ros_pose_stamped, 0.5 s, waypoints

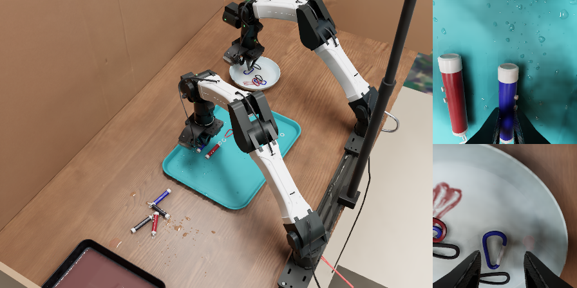R 474 -358 36, 2 -1 -100, 96 -28 2, 38. L 428 21 17, -2 0 -100, 100 -7 -2, 12. Camera -74 849 1120, 32 -57 -76, -87 -49 0
right_pose: {position: {x: 0.4743, y: -0.3578, z: 0.0363}, orientation: {x: 0.800, y: 0.600, z: 0.005, w: 0.009}}
right_gripper: {position: 0.0376}
left_pose: {position: {x: 0.4285, y: 0.0209, z: 0.0172}, orientation: {x: -0.730, y: -0.683, z: 0.007, w: 0.009}}
left_gripper: {position: 0.0119}

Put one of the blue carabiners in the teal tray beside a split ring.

right_pose: {position: {x: 0.4669, y: -0.3584, z: 0.0160}, orientation: {x: 0.800, y: 0.600, z: -0.007, w: -0.004}}
right_gripper: {position: 0.0385}
left_gripper: {position: 0.0047}
